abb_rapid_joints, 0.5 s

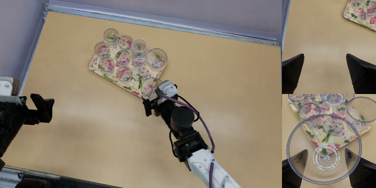R joints 32 101 48 37 -6 -1, 403 -26 114, 74 60 -29, 63 -78 -2, 71. L joints 3 51 47 -26 -1 0, 299 327 208, 85 8 -52, 9 -100 0, 82. Camera 234 -11 757, 24 4 -97, 16 -99 0
T_ROB_R: MoveAbsJ [32.4,100.6,47.9,36.8,-6.1,-1.4], vmax, fine, tool0;
T_ROB_R: g_MoveTo 71.0;
T_ROB_L: MoveAbsJ [2.8,51.3,46.8,-25.5,-1.4,-0.1], vmax, fine, tool0;
T_ROB_L: g_MoveTo 82.4;

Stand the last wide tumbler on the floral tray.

T_ROB_R: MoveAbsJ [33.3,105.0,51.1,40.8,-5.9,-1.8], vmax, fine, tool0;
T_ROB_R: g_MoveTo 50.7;
T_ROB_L: g_MoveTo 83.2;
